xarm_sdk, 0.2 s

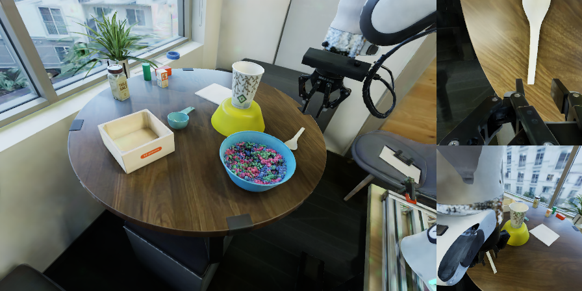R 437 -99 82, 0 4 -100, 100 -6 -1, 37. Camera 422 512 396, 33 -66 -67, -85 -52 10
arm.set_servo_cartesian([437.0, -99.4, 82.0, -179.6, -2.1, 86.5])
arm.set_gripper_position(355)

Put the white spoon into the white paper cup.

arm.set_servo_cartesian([440.3, -104.3, 68.1, -179.9, 0.0, 86.0])
arm.set_gripper_position(350)
